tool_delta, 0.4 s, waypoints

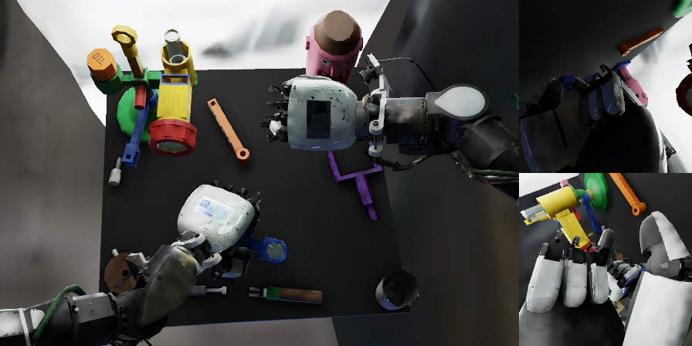R 66 708 372, -23 97 2, 97 23 2, 42, tips 41 100 63, 44 32 69, 24 70 -1, 38 69 -17, 50 68 -32. L -16 802 207, 59 81 -8, 23 -7 97, 16, tips 23 -88 74, 22 -44 75, 20 -72 15, 37 -71 4, 53 -69 -8. Camera 854, 0 93 37, 100 0 0

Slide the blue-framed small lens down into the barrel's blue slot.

R502467499484537462498t500500500i500500500 L512471389482532544484
